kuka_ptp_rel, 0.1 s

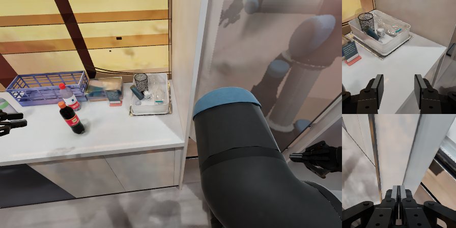R joints -277 -102 110 -60 -66 -159, 205 -515 570, 48 51 -72, 78 -62 8, 1. L joints -150 -105 115 -112 -148 76, 385 389 683, 53 -67 -52, -79 -62 0, 35. Camera -8 -58 1094, 66 -8 -75, -12 -99 0

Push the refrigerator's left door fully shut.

R: PTP_REL {A1 -3.25, A2 -2.60, A3 2.40, A4 3.69, A5 0.93, A6 -0.91}
R: GRIP(0.0)
L: GRIP(35.5)
